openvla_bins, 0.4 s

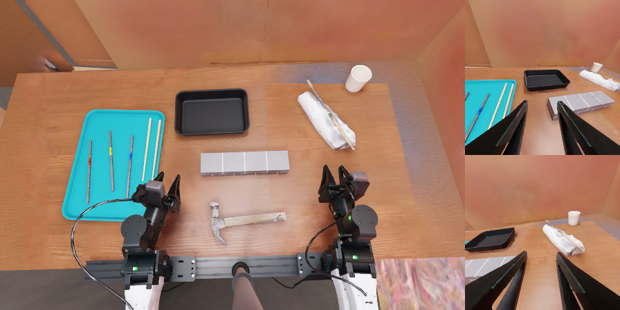R 289 42 768, -4 -86 51, 99 4 14, 44. L -177 64 758, 22 -85 48, 97 16 -17, 44. Camera 913, -1 -35 -94

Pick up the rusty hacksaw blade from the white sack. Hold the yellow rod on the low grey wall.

150 103 138 100 134 106 94 86 118 140 93 120 115 95
